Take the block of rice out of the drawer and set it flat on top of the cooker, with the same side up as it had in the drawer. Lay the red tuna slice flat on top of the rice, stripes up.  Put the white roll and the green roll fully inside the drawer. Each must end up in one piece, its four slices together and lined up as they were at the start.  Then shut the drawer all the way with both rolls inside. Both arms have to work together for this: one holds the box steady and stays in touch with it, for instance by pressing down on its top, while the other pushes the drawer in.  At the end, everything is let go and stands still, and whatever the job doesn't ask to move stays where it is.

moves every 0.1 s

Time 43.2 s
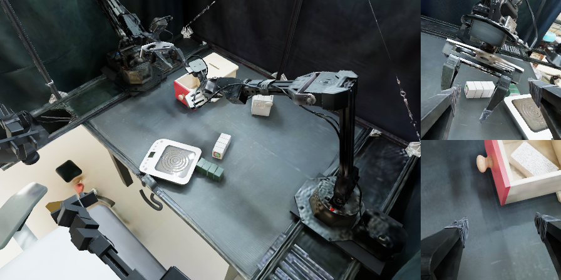C551 R485672445463574556582498557066 L471638450572505431437465431065

R509491504500501500465 L501499497500501502465
R517483508501502501465 L501499494500501505465
R533468515501504502478 L503499489500502511478
R547451524502506503500 L504498484500502515500
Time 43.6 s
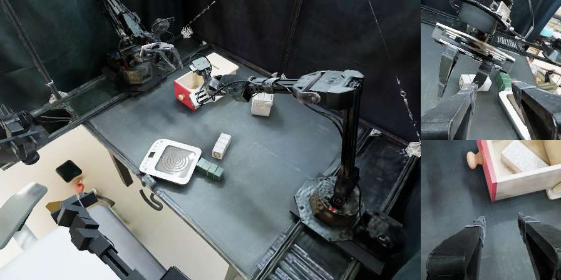C551 R491669446464575556582497557032 L471639447570512429439459433031

R555448533501508503500 L506503483502501520500
R557453538501509503500 L507507484503500523500
R554463545501510504500 L508512488506496528500
R550465552501509504500 L510516492508493531500
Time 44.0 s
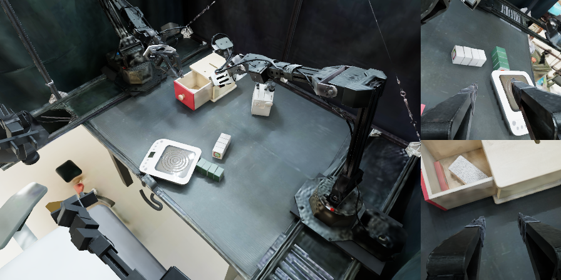C551 R510658459470575559587497549032 L472644442562537431454445430031

R547471559502509504500 L513521501511487534500
R545479562501509504500 L514524508515483534500
R544487562500509503500 L515524520519477532500
R543487562501509503500 L516523529521471531500
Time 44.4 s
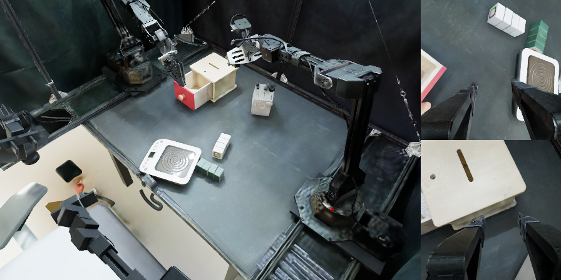C551 R525653479474574561591498541032 L476655445550573454498448415031

R539488555501508502500 L515518538523467527500
R534488547501506502500 L514515544525464525500
R525489534501504502500 L511508547525464519500
R517489524501503502500 L509503547524464514500
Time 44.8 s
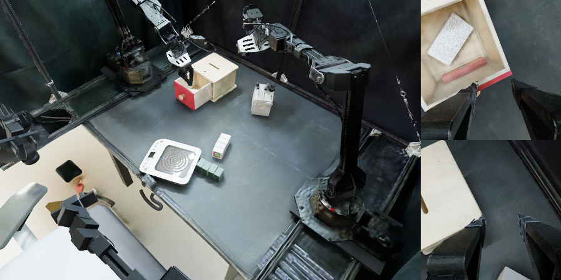C551 R536652493477575562594499535032 L479663460534594499548481414031

R510489514502502502500 L505498540520472509500
R504490507 L502495532516478505500
R503491505 L502493520509487502500
R503491505 L503493510504493500500
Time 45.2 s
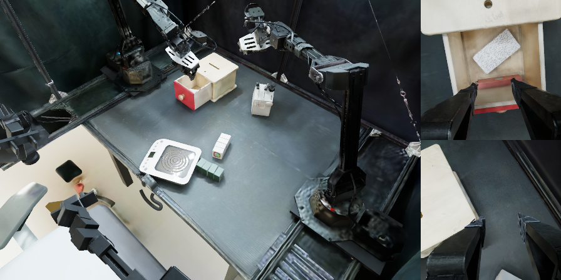C551 R537652495478575562594499535032 L479664470524595522567500426031

R503491505 L504493505501496499500
R503491505 L504493503500497498500
R503492504 L504494502499498498500
R503494503 L504494502
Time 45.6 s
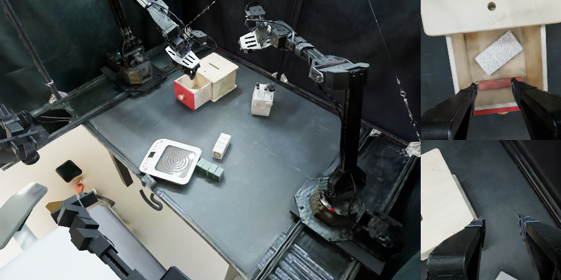C551 R537651496477574563594500534032 L479664470523594523568501426031

R501496501 L504494502
R500496500 L503494501
R500497500 L502496501
R500497500 L501498500
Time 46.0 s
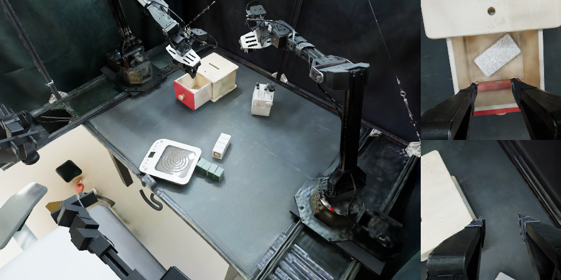C551 R538650496477574563594500534032 L480663471524594522569500427031

R500497500
hold
R500498500
R500498500
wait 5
L510502492500499501500
L521504485499498502500
L533513477498497504500
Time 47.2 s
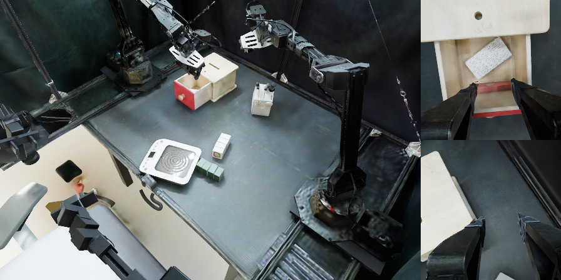C551 R538650496477574564594500534032 L485663468523595522570500429031

L540521472496497505500
L527536481497499504500
L510546492499500503500
L500540497
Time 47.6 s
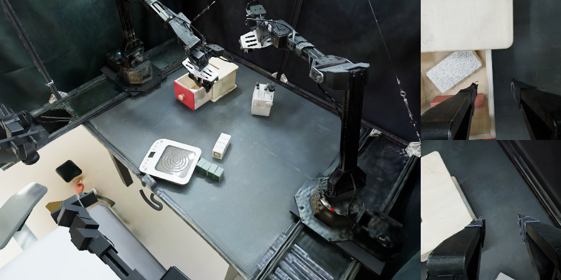C551 R538650496477574564594500534032 L494675462519596520572500430031

L498532499499501500500
L498522500
L497517501
L496515502
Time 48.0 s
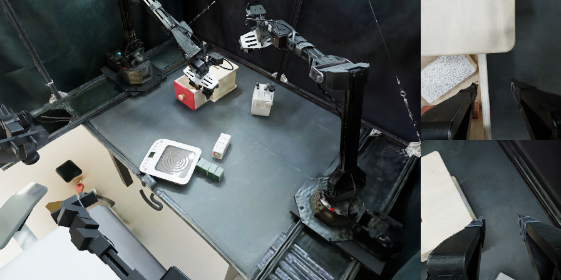C551 R538650496477574564594500534032 L494682461520596519571499430031

L496514503
L496517503501500501487
L495518503501500501487
L496514503501500501493
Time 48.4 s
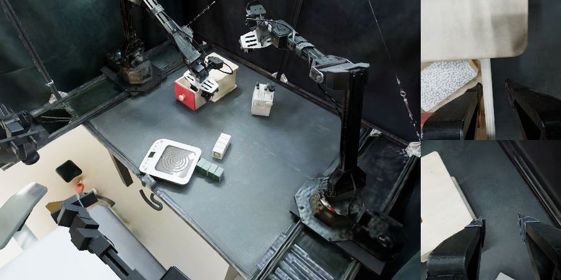C551 R538650496477574564594500534032 L494686461520596519571499430019

L497508501
L497504503503501498500
L499504504506501496500
L499503506508501494500
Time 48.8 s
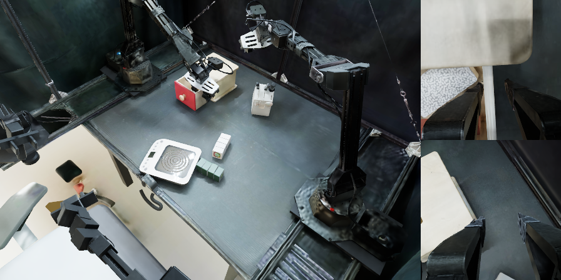C551 R538650496477574564594500534032 L496687462523595523572499431019

L499503506509502493500
L501502508509502494500
L502502511508502495500
L503501514505502497500
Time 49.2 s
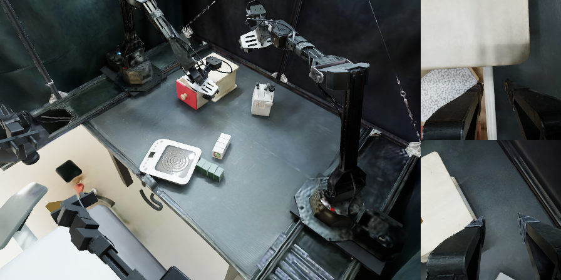C551 R538650496477574564594500534032 L498687464531590530572498431019

L503501515503502499500
L500501512502501500510
L499500508501500501510
L496489502500501500506
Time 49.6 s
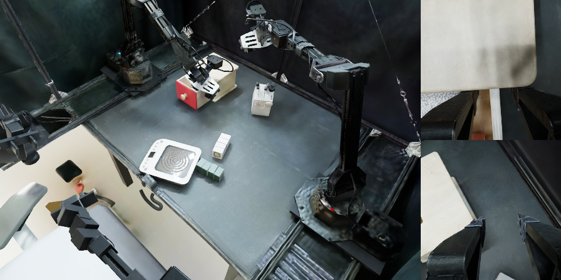C551 R538650496477574564594500534032 L499687467532589532572499430027

L496477497
L496459496499501499500
L497446494
L487443498497501500512
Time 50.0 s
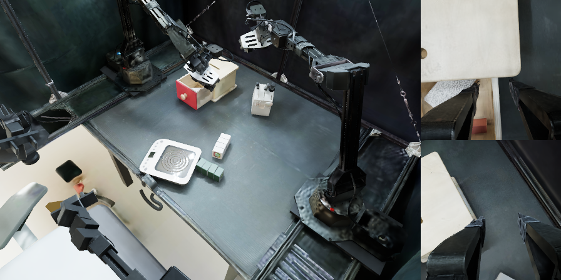C551 R538650496477574564594500534032 L498674467532589531572498430030

L477446503496501502512
L465464506495501505507
L459481508494501507500
L463495506495502507491
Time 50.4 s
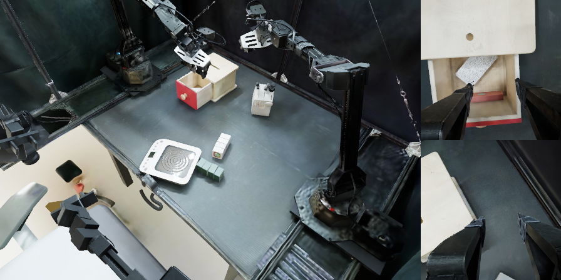C551 R538650496477574564594500534032 L488661470528592526572497431038

L471500504497502506491
L482503502499501505494
L489504501500501503500
L492504500501502502500
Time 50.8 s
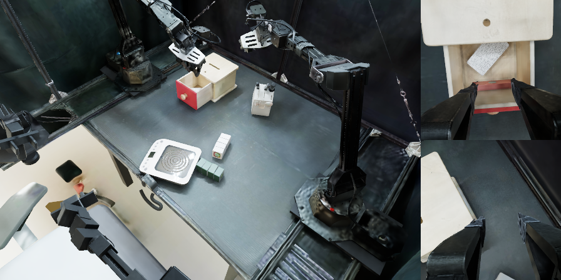C551 R538650496477574564594500534032 L484661470525594523573498431031

L494504500
L494504500
L495504500
L496502499
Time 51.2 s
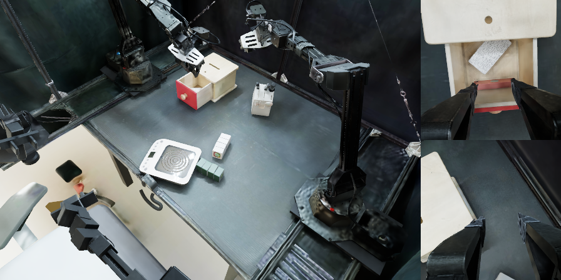C551 R538650496477574564594500534032 L483662470525594524572499430031

L498501500
hold
hold
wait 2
L495502510501500499500
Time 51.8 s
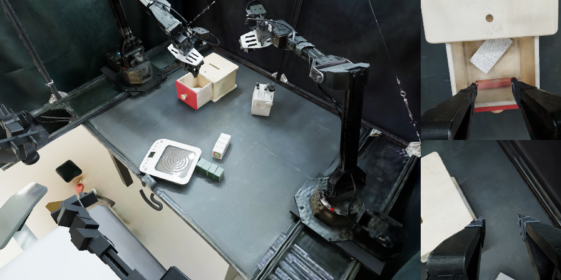C551 R538650496477574564594500534032 L482662471524594524571500430031

L490504520503499498500
L486509535505499495500
L483514545507499493500
L489518535506499495500
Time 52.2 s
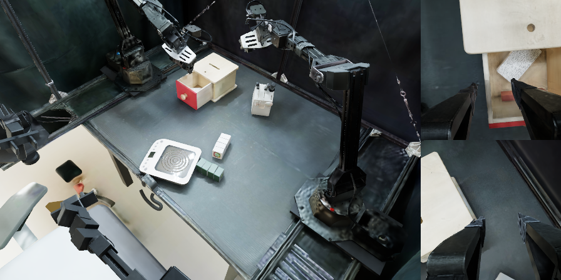C551 R538650496477574564594500534032 L476665482529591529571500430031

L497520520504498497500
L501522510503499498500
L501523507
L501522505
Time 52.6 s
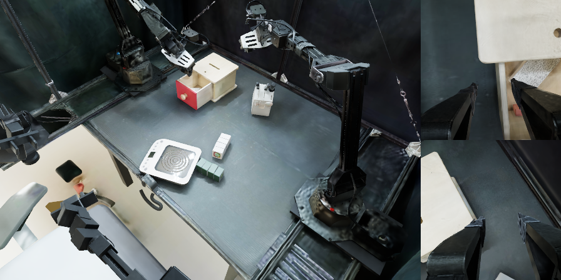C551 R538650496477574564594500534032 L476672485531590532571500430031

L501520503
L502520503
L501520503
L502522504
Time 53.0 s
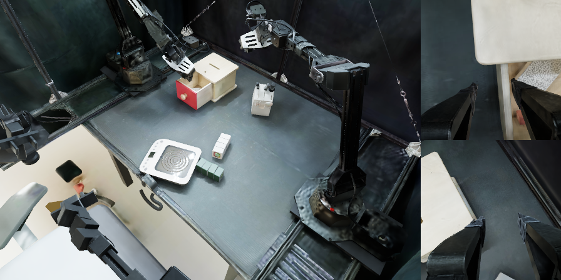C551 R538650496477574564594500534032 L476679485531590532571500430031

L502524505
L504521506
L505518506
L505514506
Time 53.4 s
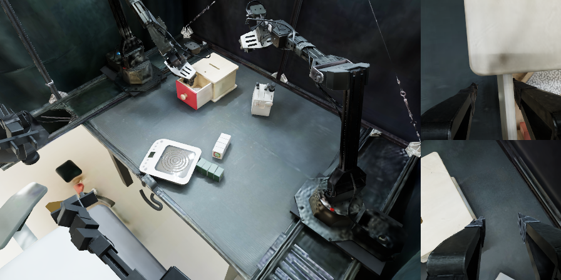C551 R538650496477574564594500534032 L477686486531590532571500429031

L505512506
L503508505500498500500
L502504503
L501503503
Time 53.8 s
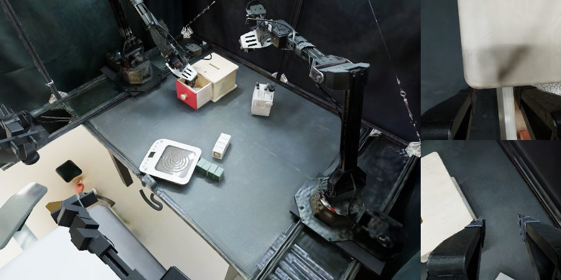C551 R538650496477574564594500534032 L478688487532590531571500430031

L501502502
L500502503
L500502503
L500501502
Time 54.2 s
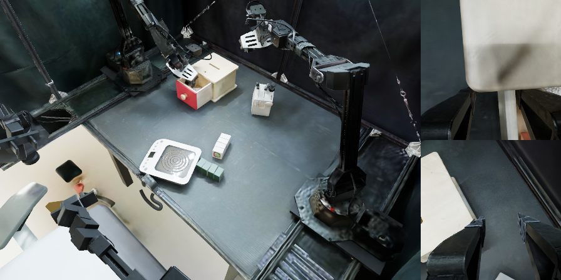C551 R538650496477574564594500534032 L478688487531589532572500430031

hold
hold
hold
L498500496499500500500
L494500494498500501500
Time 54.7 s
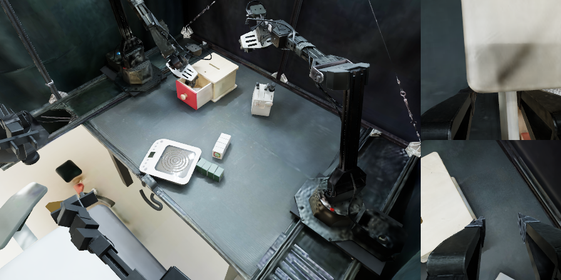C551 R538650496477574564594500534032 L478688487531590532572500431031

L494499491496500502500
L494498490495501504500
L496498489494501505500
L499498490493500505500
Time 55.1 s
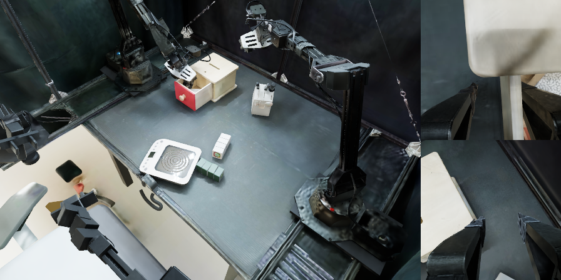C551 R538650496477574564594500534031 L475689485525593528572501430030

L502496489492499505500
L502496488491499505500
L502496488491500505500
L503496488491500505500
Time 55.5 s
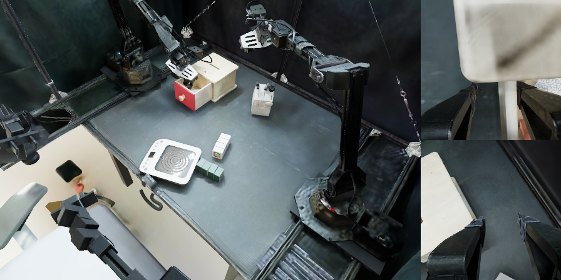C551 R538650496477574564594500534031 L474689483518596520572502431030

L503496488491500505500
L503496488492500505500
L502496489492499505509
L502497489492499505509
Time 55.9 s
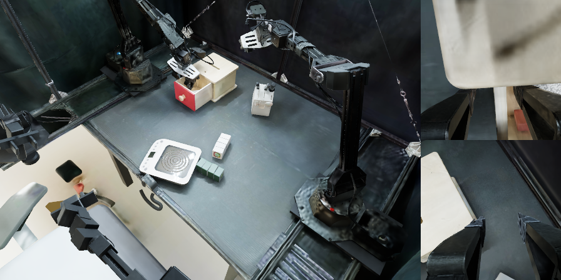C551 R538650496477574564594500534031 L474688481510599512572501431036

L500497489493500504505
L499496488495500502500
L498497488496500501500
L499496488
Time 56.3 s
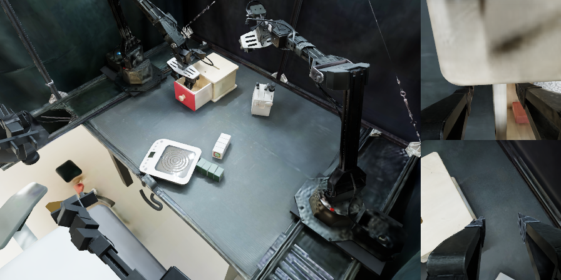C551 R538650496477574564594500534031 L472689479506600508573501432038

L500496490
L502496492
L503496494
L503496494
L503496494
L503496494
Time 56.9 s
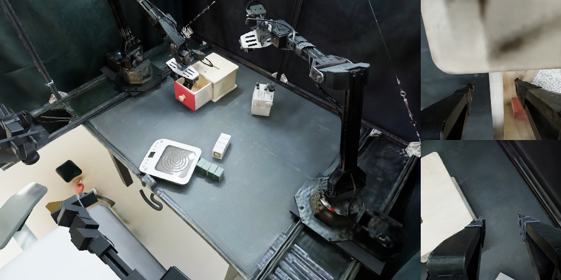C551 R538650496477574564594500534031 L472688478506600507572501431038

L503496495
L502498498
L502498499
hold
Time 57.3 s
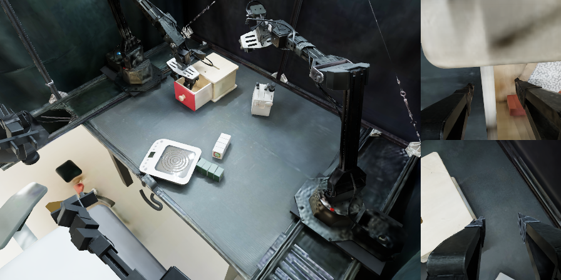C551 R538650496477574564594500534031 L472688477507600506572499431038

hold
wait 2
L503489501501500498500
L506477501501499497500
L507459501502499495500
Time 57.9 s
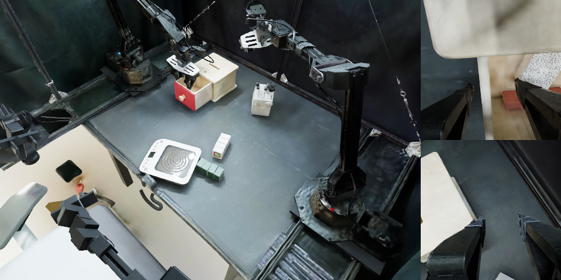C551 R538650496477574564594500534031 L474682477509599507573498431038

L507448502503499495500
L508445499506500494500
L509446495509501494500
L515468485511501494500
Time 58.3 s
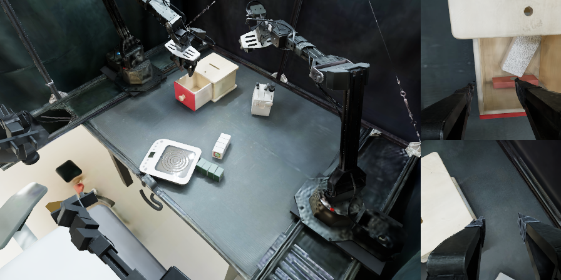C551 R538650496477574564594500534031 L477664476516598514573497432038

L520488478512501494500
L519501480510501495492
L515503485507501495492
L510501494504500496495
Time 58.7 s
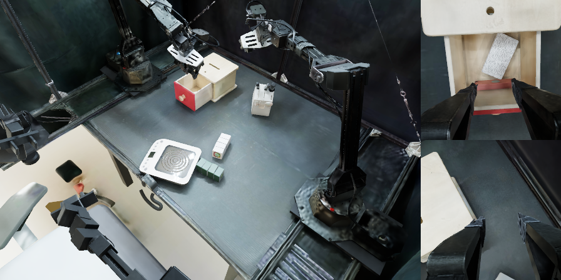C551 R538650496477574564594500534031 L482663469522595523573500432031

L506500498502500498500
L503500500
L502500500
L502501501
L502501501
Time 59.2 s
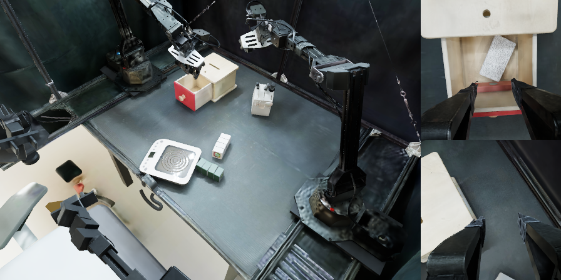C551 R538650496477574564594500534031 L482663469523594524573500432031

hold
hold
hold
hold
L510502493499500501518
